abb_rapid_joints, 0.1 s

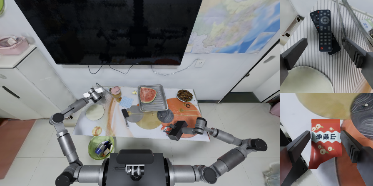R joints 10 26 3 -130 91 61 20, 324 -243 68, 37 48 -80, 76 -64 -4, 47. L joints -38 67 48 -75 -95 59 -74, 675 438 116, 55 29 -79, 46 -89 0, 56. Camera -46 -18 1027, 63 0 -78, 0 -100 0
T_ROB_R: MoveAbsJ [9.7,26.2,3.5,-130.4,91.3,60.6,20.1], vmax, fine, tool0;
T_ROB_R: g_MoveTo 46.8;
T_ROB_L: MoveAbsJ [-37.6,67.2,48.2,-74.5,-95.0,58.5,-74.1], vmax, fine, tool0;
T_ROB_L: g_MoveTo 55.7;

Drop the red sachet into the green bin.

T_ROB_R: MoveAbsJ [7.9,33.4,3.8,-130.8,88.8,54.7,22.7], vmax, fine, tool0;
T_ROB_R: g_MoveTo 2.5;
